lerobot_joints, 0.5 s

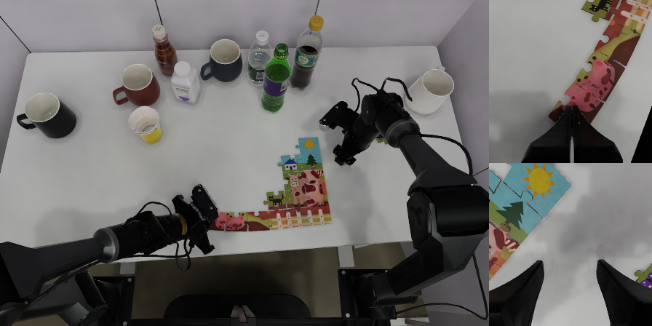R joints 3 103 -67 -1 59 -43, 328 -283 36, 0 2 -100, 73 -68 -2, 59. L joints -54 82 -27 0 8 1, 166 62 14, 27 -46 -85, -85 -53 2, 0. Camera -3 -2 848, 35 -3 -94, -2 -100 2
{"right_j1.pos": 2.6, "right_j2.pos": 102.7, "right_j3.pos": -67.1, "right_j4.pos": -1.2, "right_j5.pos": 59.0, "right_j6.pos": -43.4, "right_grip.pos": 59, "left_j1.pos": -54.5, "left_j2.pos": 81.8, "left_j3.pos": -27.1, "left_j4.pos": 0.2, "left_j5.pos": 7.6, "left_j6.pos": 1.4, "left_grip.pos": 0}

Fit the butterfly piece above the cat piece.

{"right_j1.pos": -7.0, "right_j2.pos": 108.4, "right_j3.pos": -77.7, "right_j4.pos": -1.8, "right_j5.pos": 63.6, "right_j6.pos": -37.9, "right_grip.pos": 65, "left_j1.pos": -54.1, "left_j2.pos": 81.9, "left_j3.pos": -25.8, "left_j4.pos": 0.5, "left_j5.pos": 8.4, "left_j6.pos": 0.8, "left_grip.pos": 0}
